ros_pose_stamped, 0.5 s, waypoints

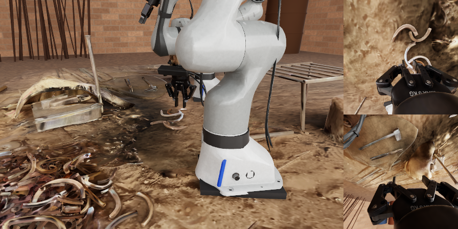R 354 -431 406, 50 1 -86, -2 100 0, 88. L 123 -30 70, 0 0 -100, 93 -38 0, 32. Camera 98 936 383, 6 -94 -35, -100 -6 0
right_pose: {position: {x: 0.3539, y: -0.4313, z: 0.4063}, orientation: {x: -0.012, y: 0.965, z: 0.001, w: 0.262}}
right_gripper: {position: 0.0876}
left_pose: {position: {x: 0.1234, y: -0.0305, z: 0.0697}, orientation: {x: 0.831, y: 0.557, z: -0.001, w: 0.000}}
left_gripper: {position: 0.0323}

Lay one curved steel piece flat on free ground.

left_pose: {position: {x: 0.1293, y: -0.0175, z: 0.0154}, orientation: {x: 0.831, y: 0.557, z: -0.002, w: 0.002}}
